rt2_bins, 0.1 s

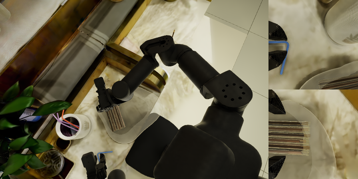R 413 -57 39, 5 1 -100, -61 -79 -4, 90. L 315 213 44, 34 -24 -91, -66 -75 -4, 23. Camera 211 0 950, 14 -24 -96, -87 -50 0

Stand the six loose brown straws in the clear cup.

0 127 127 126 128 130 127 36 129 128 127 126 129 128 201
